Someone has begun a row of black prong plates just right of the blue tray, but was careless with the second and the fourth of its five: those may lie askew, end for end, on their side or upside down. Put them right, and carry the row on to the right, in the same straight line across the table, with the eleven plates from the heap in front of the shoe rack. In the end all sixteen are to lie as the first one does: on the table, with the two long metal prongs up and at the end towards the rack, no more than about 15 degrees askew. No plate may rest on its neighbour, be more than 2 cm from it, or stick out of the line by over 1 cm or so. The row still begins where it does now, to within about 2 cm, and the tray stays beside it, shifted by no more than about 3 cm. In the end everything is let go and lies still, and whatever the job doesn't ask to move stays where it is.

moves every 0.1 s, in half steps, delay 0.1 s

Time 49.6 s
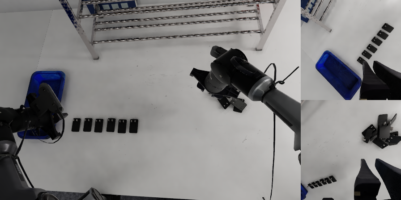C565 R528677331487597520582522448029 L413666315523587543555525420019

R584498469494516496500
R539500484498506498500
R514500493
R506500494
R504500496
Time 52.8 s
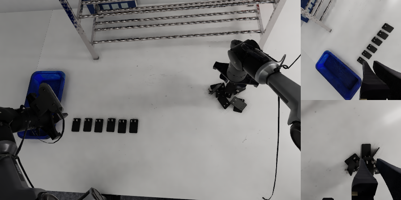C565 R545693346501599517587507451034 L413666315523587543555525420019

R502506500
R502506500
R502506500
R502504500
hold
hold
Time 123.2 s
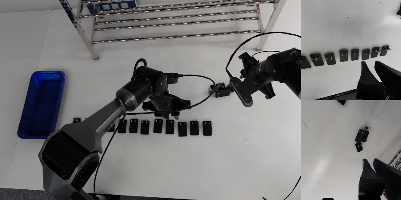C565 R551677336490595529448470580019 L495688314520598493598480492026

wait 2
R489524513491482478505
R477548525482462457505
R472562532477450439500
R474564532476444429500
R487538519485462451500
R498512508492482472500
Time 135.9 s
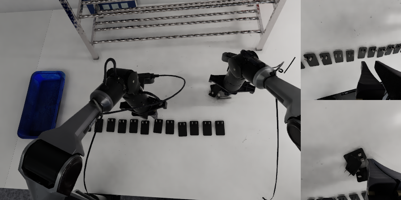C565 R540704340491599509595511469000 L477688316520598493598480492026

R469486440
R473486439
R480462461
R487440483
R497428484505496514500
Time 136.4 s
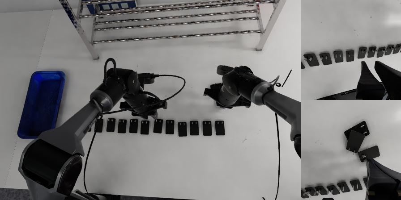C565 R534700329491599511595512470000 L477688316520598493598480492026

R503426478505490522500
R508428469512484533500
R510436461516480539500
R514438465528480540500
R514436471536482540500
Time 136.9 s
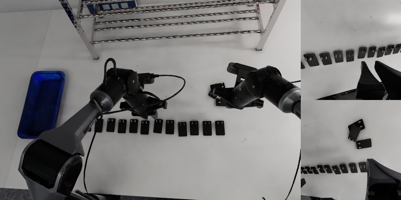C565 R538687322471594516593532482000 L477688316520598493598479492026

R523438477544488534500
R529438480548492529500
R518456491533496520500
R506472500519498511500
R496484504508500506500
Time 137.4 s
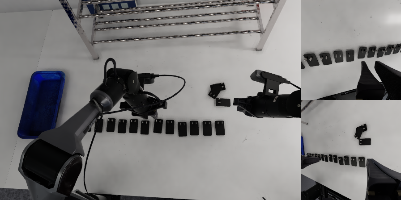C565 R543678317454582534587550498000 L478688316520598493598479492026

R496488504504502504500
R496490504504502504500
R496490502504502504500
R496492502
R498494502
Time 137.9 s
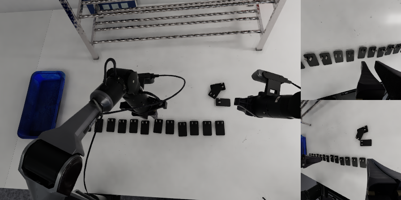C565 R542676318453580536586551499000 L478688316520598493598479492026

hold
hold
hold
R487504511505466484524
R475508521512432467524
R470514530515404455516
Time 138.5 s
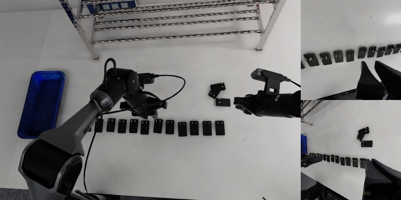C565 R541676320452581533588547512022 L478688316520598493598479492026

R472524528515394447500
R478530527513390447500
R484534527513390447500
R490538529511388449500
R492540529509388449500
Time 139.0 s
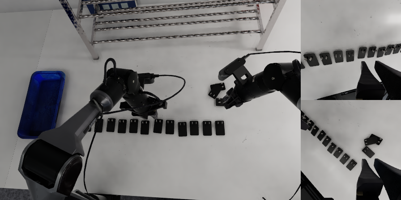C565 R535680325463592513568517571023 L478688316520598493598479492026

R498540530505388450500
R502542530501390450500
R505530518498426464500
R508518506497460478500
R508508498497486490500
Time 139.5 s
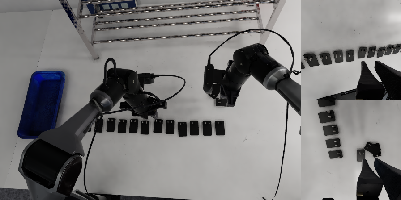C565 R535688331487599499507502600023 L478688316520598493598479492026

R506504498498496494500
R506504498
R504504498
R504504498
R502502500
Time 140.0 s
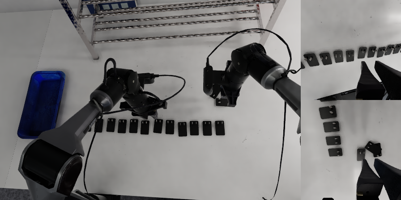C565 R535688330489599498505502600023 L478688316520598493598479492026

hold
hold
hold
hold
R492510494498500498511
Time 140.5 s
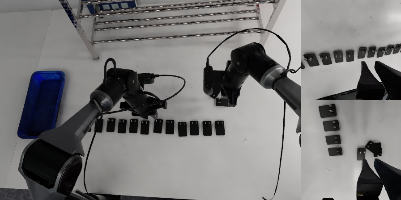C565 R536689330490599498505503600023 L478688316520598493598479492026

R483518489494498496511
R483530491494500496505
R490536495
R494540498
R494544500498502502500
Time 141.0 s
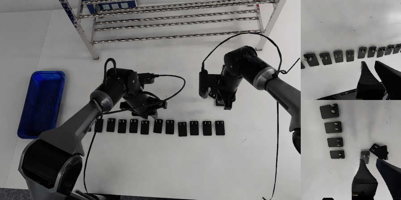C565 R533694329492599494505506600034 L478688316520598493598479492026

R496546500
R496544500
R496536500
R496530500
R496520500
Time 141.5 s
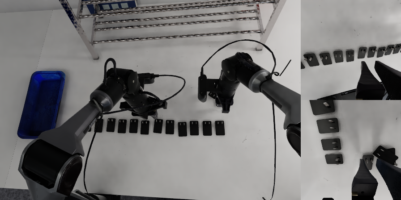C565 R533701329492600494506507600034 L478688316520598493598479492026

R498512498
R498508498
R498506498
R498506496
R496504496
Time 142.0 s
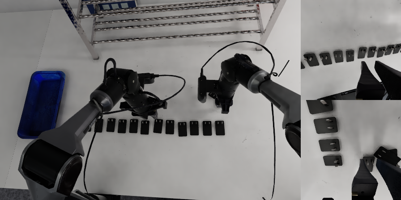C565 R533702329492600494506506600034 L478688316520598493598479492026

R496504498
hold
hold
hold
hold
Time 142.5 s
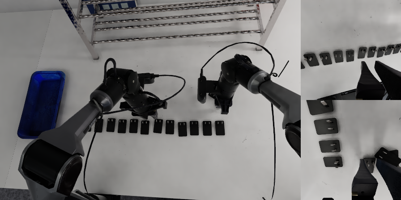C565 R533703329491599494506507600034 L478688316520598493598479492026

hold
R502500500500500498475
R500500500500500498475
R502500500500500500487
R502500500500500500494
R502500500500500500495
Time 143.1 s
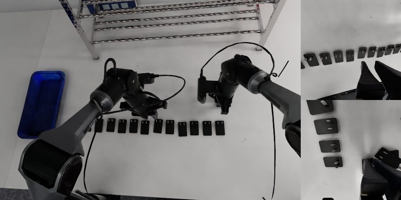C565 R533703329491599494506507600015 L478688316520598493598479492026

R500500500500500500495
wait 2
R500482500
R500464500502500500490
R502440492502520500504
R505420486502542500500
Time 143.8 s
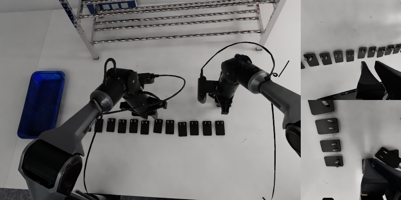C565 R533701328491599493507507600015 L478688316520598493598479492026

R511432473502574498500
R518454465500594496500
R524476457498608494500
R525488454498612494500
R525492454502612496500
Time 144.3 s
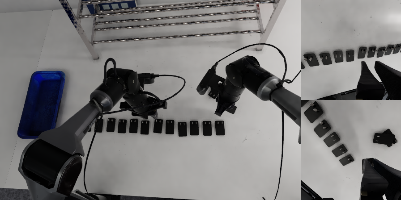C565 R535692321493600497565507576015 L478688316520598493598479492026

R526492456506612498500
R524502461508614500500
R526510460508614502500
R518530473508588502500
R513542485508560502500
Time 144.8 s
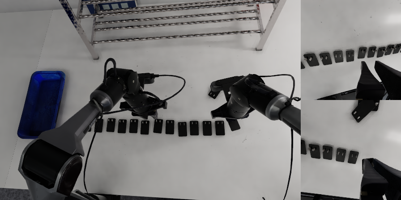C565 R540694312497600503600503508015 L478688316520598493598479492026

R506542498508530502500
R502538504506512502500
R502532506
R502528504
R502516504
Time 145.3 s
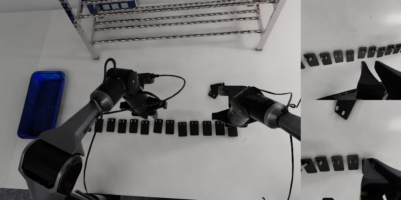C565 R540701311496600506600504496015 L478688316520598493598479492026

R502508504
R502502504
R502500504
R502502504
R502502504
R502500504
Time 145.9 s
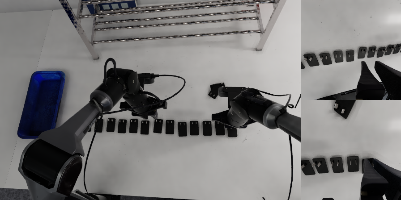C565 R541703311496600507600504496015 L478688316520598493598479492026

hold
hold
hold
R500500500500500500514
R500500500500500500513
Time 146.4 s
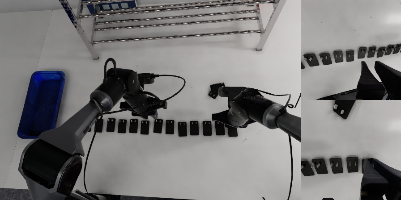C565 R541703311497600507600503496019 L478688316520598493598479492026

R500500500500500500507
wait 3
R498488502
R498474502
R498454502
R498434502
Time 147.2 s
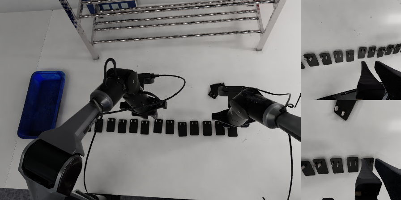C565 R541701312497600507600503496027 L478688316520598493598479492026

R483414489501498522500
R469400476502494542500
R454400473512490561500
R450408475518490571500
R465442484515494549500
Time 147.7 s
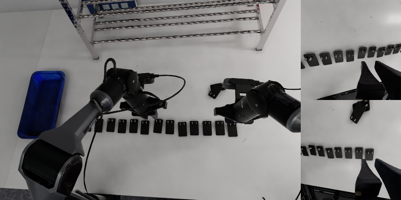C565 R536684309475596511597525500027 L478688316520598493598479492026

R478468497510498527500
R490486501505500510500
R498492500
R498492500
R498492500
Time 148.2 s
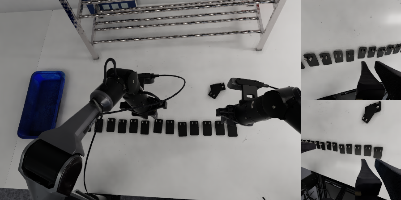C565 R532679308460591514592540503027 L478688316520598493598479492026

R498494500
hold
hold
hold
hold
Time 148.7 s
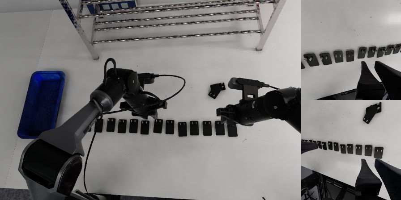C565 R532678308459590515591541503027 L478688316520598493598479492026

R474520501491498478500
R448542503482498457500
R432554508485504441500
R434558510492508434500
R462538508499508454500
R488518505503506474500
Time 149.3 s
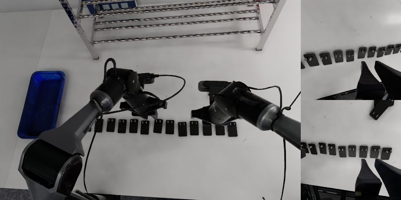C565 R519688309489599508599511501027 L478688316520598493598479492026

R504504504501504488500
R504500504502502492500
R504502502500502494500
R504502502
hold
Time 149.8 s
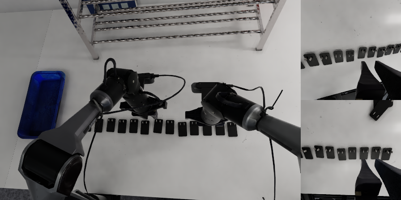C565 R520688310493599509600507499027 L478688316520598493598479492026

hold
hold
hold
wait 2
R505516512
R509532522
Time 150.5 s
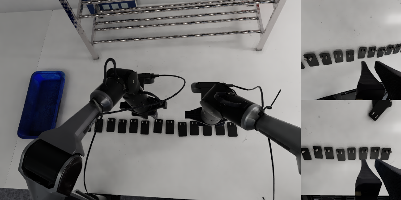C565 R520689310495599509600505499027 L478688316520598493598479492026

R505548522
R501560518
R501558510
R500550508
R500538506
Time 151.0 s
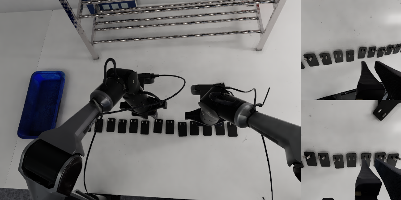C565 R520699312495600508600505498027 L478688316520598493598479492026

R502532504
R502522502
R504512502
R504506502
R504504502
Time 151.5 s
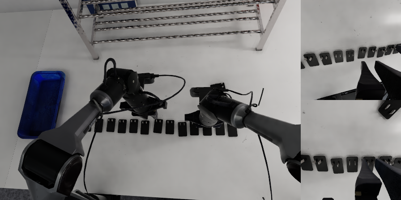C565 R520702313495600509600505499027 L478688316520598493598479492026

R504504502
R504504502
R504504502
R502502500
R502502500
hold
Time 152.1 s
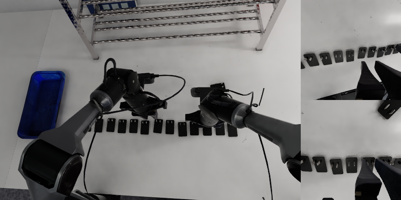C565 R520703313495599509600505499027 L478688316520598493598479492026

hold
hold
hold
R500500500500500502482
R500500500500500502482
R500498500500500500492
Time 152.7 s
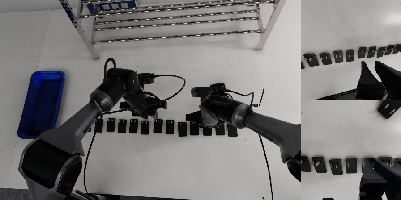C565 R520703313495599509600505498014 L478688316520598493598479492026

R498498500500500500495
R498498500500500500495
R498498500500500500495
R498498500500500500504
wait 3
R498480500
R498460502
R526440503
R554428503
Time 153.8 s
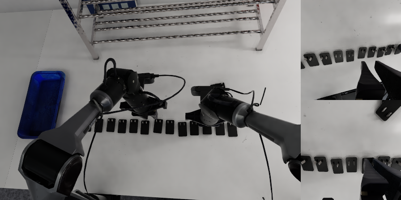C565 R521699314495599509600506498014 L478688316520598493598479492026

R602446500500502498500
R640472492498504496500
R645496480496504494500
R635506472496502496500
R581504479
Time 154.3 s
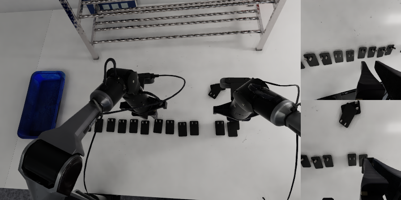C565 R544692313497600509600503496014 L478688316520598493598479492026

R533502490
R504500498
hold
R496502496
R498502496
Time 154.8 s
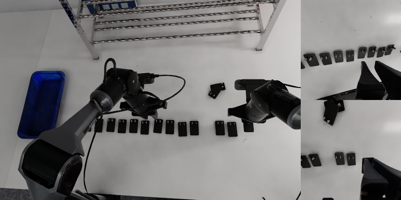C565 R551692311498600508600502496014 L478688316520598493598479492026

R498500496
hold
hold
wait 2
R500524502500500498500
R500546504500500496500
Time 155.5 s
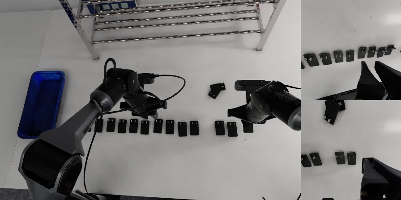C565 R551692311497600509600504496014 L478688316520598493598479492026

R498554504
R500554502500502496500
R502544502
R502536502
R502522502
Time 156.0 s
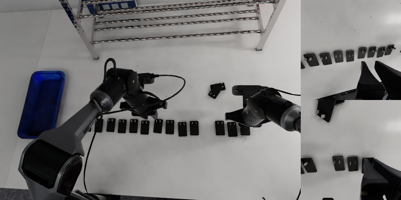C565 R550701311497600509600503495014 L478688316520598493598479492026

R504514502
R504508500
R504508500
R504508500
R504506500
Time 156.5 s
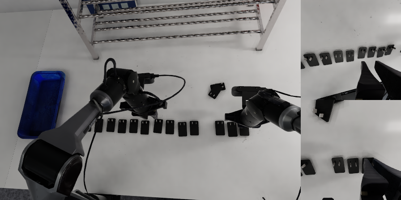C565 R550702311497600509600503495014 L478688316520598493598479492026

R504506500
hold
hold
hold
hold
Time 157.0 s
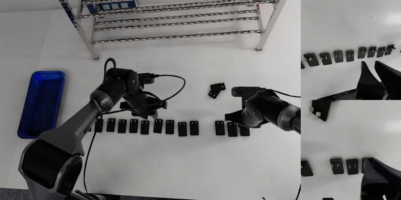C565 R551703311499600509600502495014 L478688316520598493598479492026

hold
R500500500500502502514
R500500500500502500513
R500500500500500500507
hold
hold
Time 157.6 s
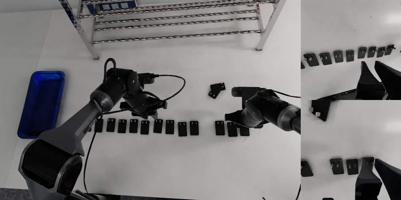C565 R551703311499600509600502495026 L478688316520598493598479492026

hold
R500480502
R498462502
R495434512502480500500
R491410521504460500500
R484416533506426498500
R480432539508402498500
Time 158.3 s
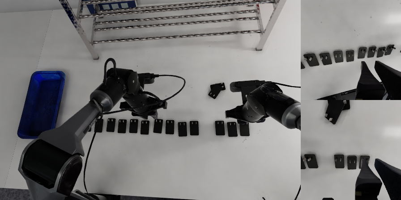C565 R550694314498599510600501510026 L478688316520598493598479492026

R481450545512386493500
R481458549516382491500
R481464551517382489500
R481470551517382487500
R481470553521382485500
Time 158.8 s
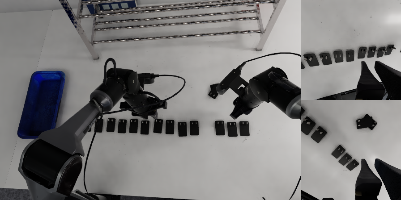C565 R546685322494599514556491583026 L478688316520598493598479492026

R481470555523382483500
R481468557525384481500
R483466559527384478500
R485466557529386476500
R487466557531386476500
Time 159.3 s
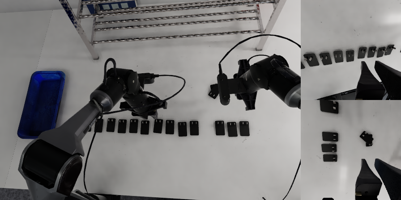C565 R545681331492597522482477596026 L478688316520598493598479492026

R490474541521424485500
R493482522512460493500
R495488510506490500500
R496492506
R496492506
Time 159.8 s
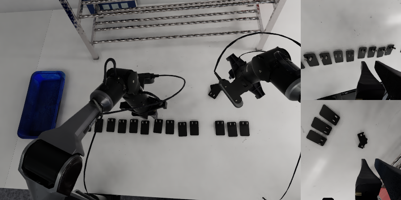C565 R544679336490596527442472577026 L478688316520598493598479492026

R496492506
R496494504
R498494504
R498496502
R498496502
